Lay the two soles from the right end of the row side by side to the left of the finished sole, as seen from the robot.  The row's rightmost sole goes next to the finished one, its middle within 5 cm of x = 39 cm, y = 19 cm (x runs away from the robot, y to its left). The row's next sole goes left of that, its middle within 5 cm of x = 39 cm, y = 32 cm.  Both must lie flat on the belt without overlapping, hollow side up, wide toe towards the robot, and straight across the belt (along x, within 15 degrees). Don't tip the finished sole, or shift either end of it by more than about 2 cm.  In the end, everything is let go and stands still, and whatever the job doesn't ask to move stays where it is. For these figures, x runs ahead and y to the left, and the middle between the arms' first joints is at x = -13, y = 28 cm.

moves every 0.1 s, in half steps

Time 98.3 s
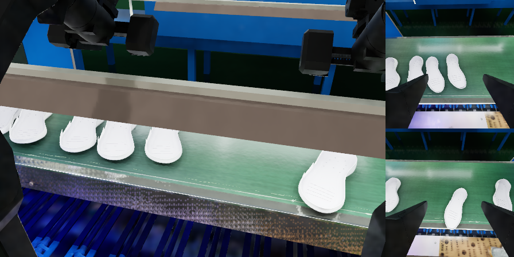C531 R561547381518565574597500477086 L461545406520562576597500474087

L498496494
L492488475504500498500
L484478450509500496500
L478468425514500497500
L473466407517500495500
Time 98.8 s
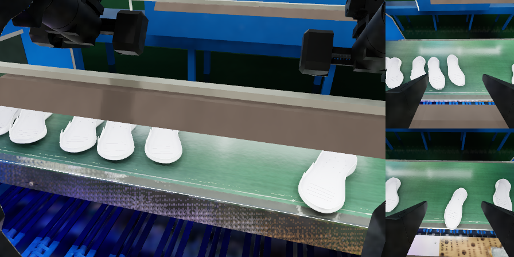C531 R561547381518565574597500477086 L458540395522556580597500474086

L469468392519498494500
L465476382520498492500
L466484378523500493500
L464494379523498493500
L469504385521500494500
